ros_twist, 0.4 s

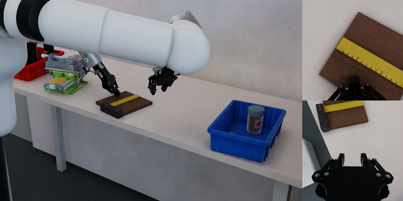R 504 -176 125, 27 47 -84, 91 -40 7, 33. L 582 62 21, 24 -50 -83, -90 -43 -1, 0. Camera -476 -856 609, 74 54 -40, 59 -81 0

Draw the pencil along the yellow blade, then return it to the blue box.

right_twist: {linear: {x: 0.051, y: -0.295, z: 0.014}, angular: {x: -0.10, y: -0.04, z: -0.31}}
right_gripper: {position: 0.033}
left_twist: {linear: {x: 0.000, y: 0.000, z: 0.000}, angular: {x: 0.00, y: 0.00, z: 0.00}}
left_gripper: {position: 0.000}
